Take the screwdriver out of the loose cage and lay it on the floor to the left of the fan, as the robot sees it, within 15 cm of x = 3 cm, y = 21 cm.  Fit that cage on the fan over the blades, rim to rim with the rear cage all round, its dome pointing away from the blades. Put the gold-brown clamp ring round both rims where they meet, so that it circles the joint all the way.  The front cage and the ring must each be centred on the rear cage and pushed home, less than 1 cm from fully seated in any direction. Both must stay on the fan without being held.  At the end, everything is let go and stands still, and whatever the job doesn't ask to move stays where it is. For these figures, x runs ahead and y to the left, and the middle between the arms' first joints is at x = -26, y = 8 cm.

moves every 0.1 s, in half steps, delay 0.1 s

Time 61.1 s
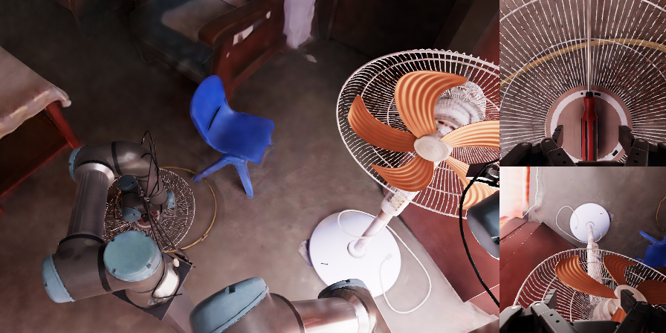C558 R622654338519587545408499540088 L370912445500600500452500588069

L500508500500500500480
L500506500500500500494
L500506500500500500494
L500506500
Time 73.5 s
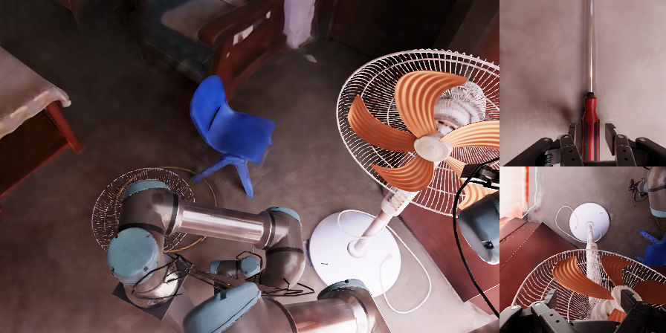C558 R618653337520587546409499541088 L501916356500600500600500492044

R450500487504506498500
R461502491504506498500
R461502491503506497500
R460502489503506497500
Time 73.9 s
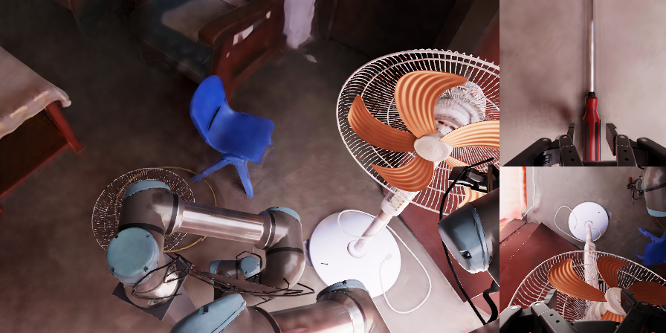C558 R613653336522586547410499544088 L501916356500600500600500492046

R458500488503506497500
R455500487504506498500
R453500488504506498500
R453500488504506498500
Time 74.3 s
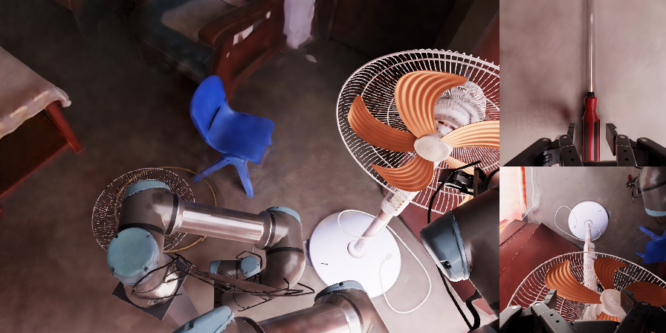C558 R608653335524585547411500546088 L501916356500600500600500492046

R451500489504506498500
R463500490
R461500491502506499500
R460500489504506498500
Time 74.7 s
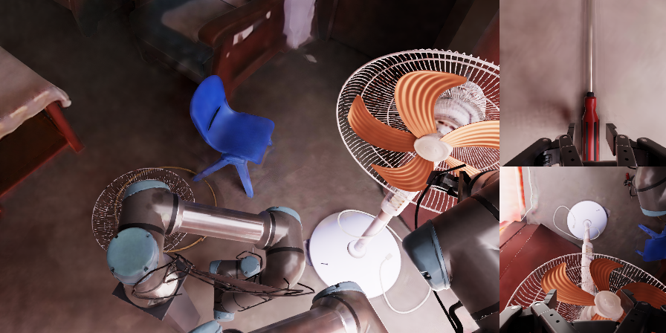C558 R603653333526584548412500548088 L501916356500600500600500492046

R458500488504506498500
R455500487503506497500
R453500488503506497500
R453500488503506497500
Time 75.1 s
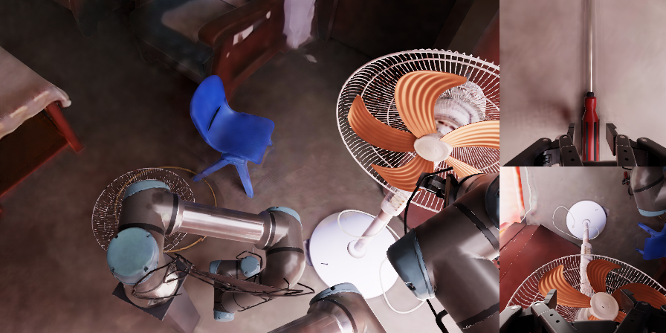C558 R598653332528583548414500550088 L501916356500600500600500492046

R453500488504506498500
R463500490504506498500
R463500490504506498500
R460500489504506498500
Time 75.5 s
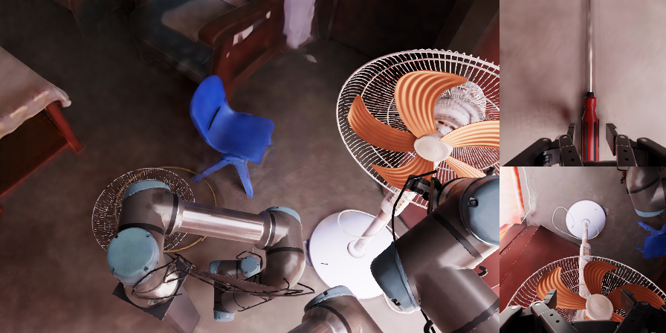C558 R592653331530582549415500552088 L501916356500600500600500492046

R458500488504506498500
R455500487503506497500
R453500488503506497500
R453500488503506497500
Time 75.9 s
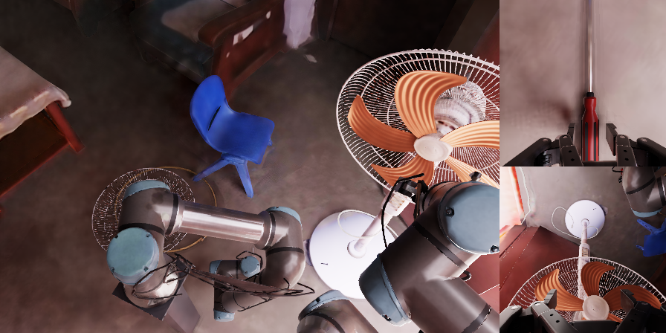C558 R587653329532581549416500555088 L501916356500600500600500492046

R456498489504506498500
R463500490504506498500
R465500491
R468500492
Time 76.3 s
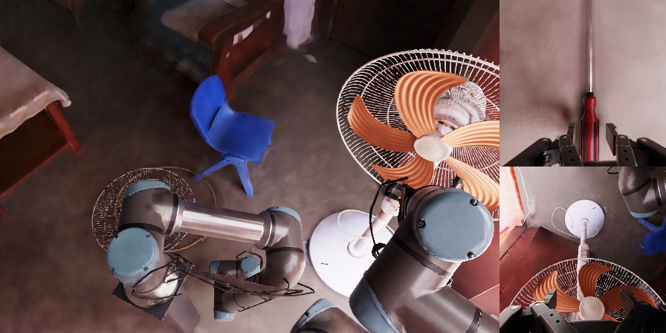C558 R582652328534580549418500557088 L501916356500600500600500492046

R471500493502504499500
R473500492
R475502493502504499500
R476502495
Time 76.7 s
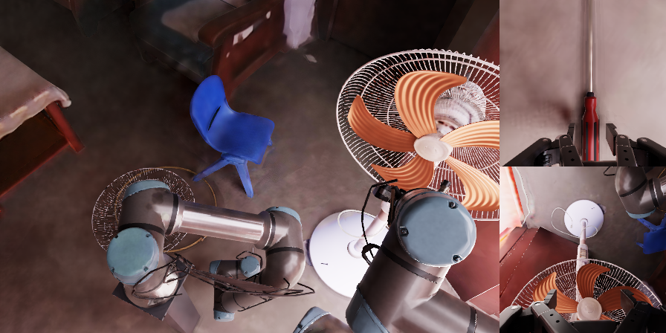C558 R578652327535580549418500558088 L501916356500600500600500492046

R479502496502504499500
R481502496
R483502497
R483502497501502497500
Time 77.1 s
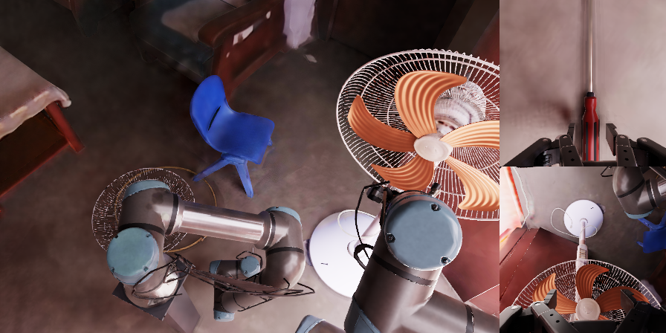C558 R576652326536579550419500559088 L501916356500600500600500492046

R486502498
R486502498
R488502499
R490502498502502499500
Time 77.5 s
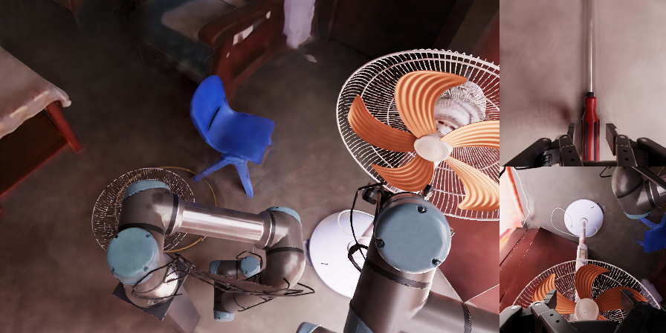C558 R574652326537579550420500560088 L501916356500600500600500492046

R490502498
R490500498
R493500499
R493502499
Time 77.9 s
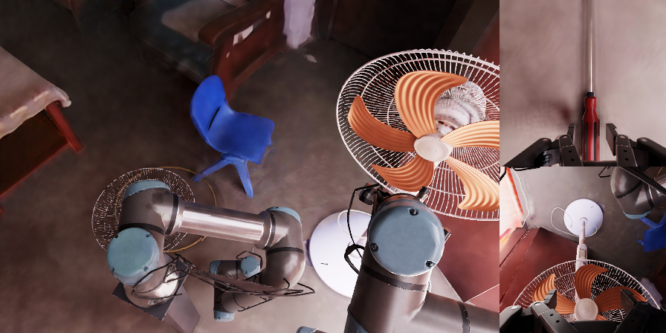C558 R573652325538578550420500560088 L501916356500600500600500492046

R493500499
R493500499
R493500499
R491500500500502500500
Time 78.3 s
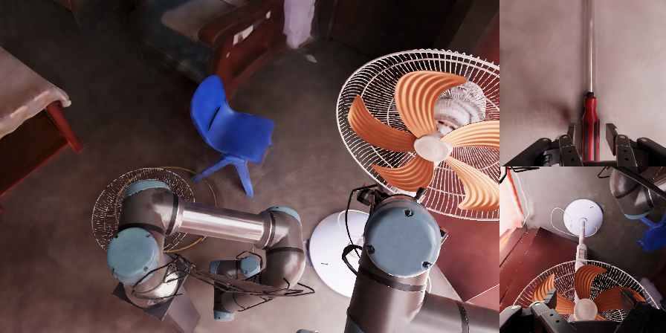C558 R572652325538578550420500560088 L501916356500600500600500492046

R490500498
R492500497
R495500498
hold
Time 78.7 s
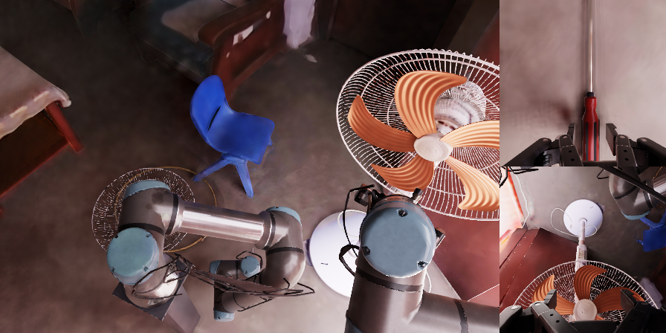C558 R571653325538578550421500561088 L501916356500600500600500492046

hold
hold
L498454501
L496408502
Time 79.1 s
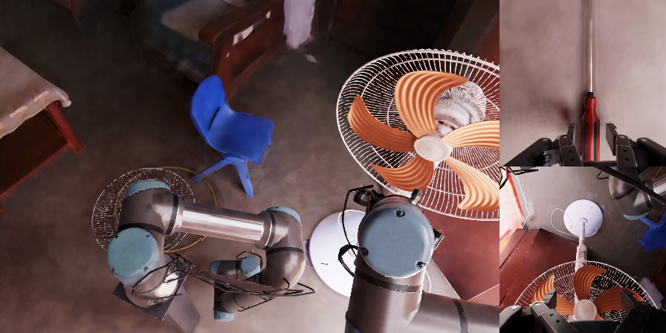C558 R570653325538578550421500561088 L501915356500600500600500492046

L481372517499498498500
L464354531498494495500
L436352553497490493500
L415358566497486488500
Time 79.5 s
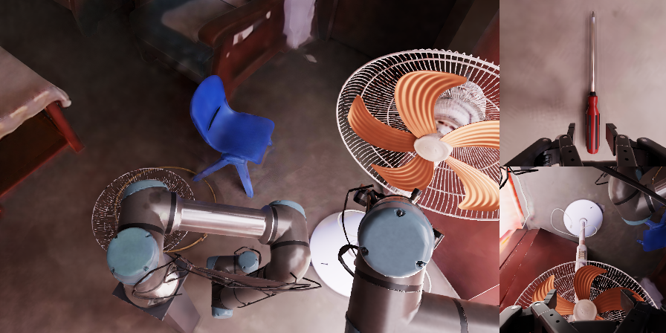C558 R570652325538578550421500561088 L499903358500600500600500493046

L428394556498488490500
L420396562497488488500
L414396567497486488500
L404388575494484487500
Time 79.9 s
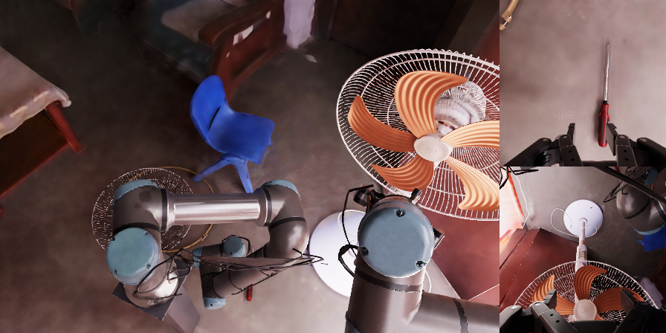C558 R570652325538578550421500561088 L489888365505600499600495498046

L395380584494484487500
L417406565495486489500
L415402566497486488500
L410398568497486488500
